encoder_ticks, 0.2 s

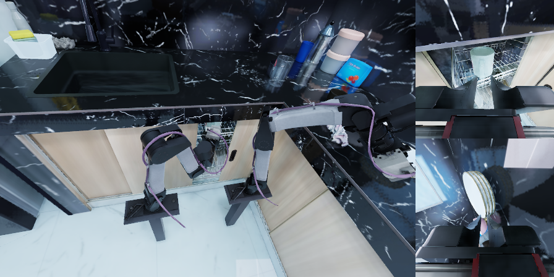R joints -122 75 107 -66 -10 84, -118 -536 58, -29 -78 -55, 20 51 -83, 15. L joints -70 97 25 85 -46 11, 249 -79 -187, 91 -38 16, -39 -92 -1, 33. Camera -331 150 416, 65 -24 -72, -22 -97 11
660,2905,3268,1297,1937,3001,15,1252,3150,2334,3019,1522,2168,33

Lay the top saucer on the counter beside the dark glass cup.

661,2914,3258,1307,1943,3001,15,1252,3150,2334,3019,1522,2168,34
